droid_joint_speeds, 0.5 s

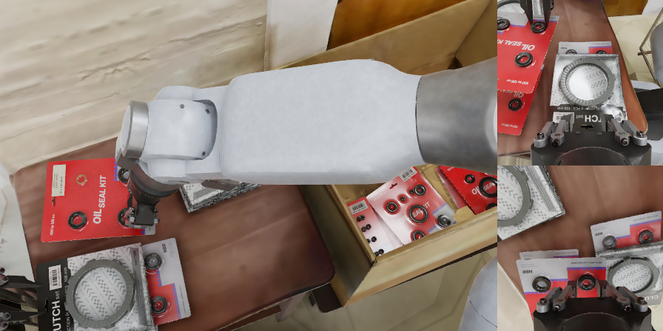R joints -110 -79 86 107 -69 36 13, 360 130 126, 0 38 -93, -100 5 2, 28. L joints 128 -22 -97 -123 -29 21 80, 252 282 87, 5 -58 -81, -99 -15 4, 41. Camera 119 -29 875, 38 -4 -93, -9 -100 0

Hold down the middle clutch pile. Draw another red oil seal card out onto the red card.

[-0.29, -0.31, -0.14, -0.31, -0.07, -0.20, -0.07, 1.00, 0.14, 0.01, -0.10, -0.01, -0.03, -0.02, -0.05, 0.53]
